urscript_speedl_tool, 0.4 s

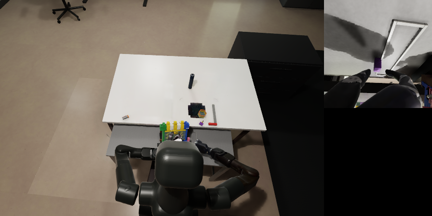R 292 1327 490, 0 77 64, -100 2 -2, 27, tips -10 86 173, -11 132 186, -17 88 124, -37 96 123, -56 103 119. L 111 1189 525, 9 4 99, 99 11 -10, 35, tips -10 92 166, -12 152 169, 6 108 114, 22 106 114, 43 109 112. Camera 1281, 1 85 53, 100 -1 0

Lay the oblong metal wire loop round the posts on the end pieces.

speedl(in_tool([0.000, -0.003, 0.019, 0.00, 0.00, 0.00]), a=5) # right
rq_move(177) # right
set_thumb([0.000, -0.002, 0.001]) # right
set_index([0.000, 0.000, 0.000]) # right
set_middle([0.000, 0.000, 0.000]) # right
set_ring([0.000, 0.000, 0.000]) # right
set_little([0.000, 0.000, 0.000]) # right
speedl(in_tool([0.002, 0.002, -0.003, 0.00, 0.00, -0.01]), a=5) # left
rq_move(151) # left
set_thumb([0.000, 0.000, 0.000]) # left
set_index([0.000, 0.000, 0.000]) # left
set_middle([0.000, 0.000, 0.000]) # left
set_ring([0.000, 0.000, 0.000]) # left
set_little([0.000, 0.000, 0.000]) # left
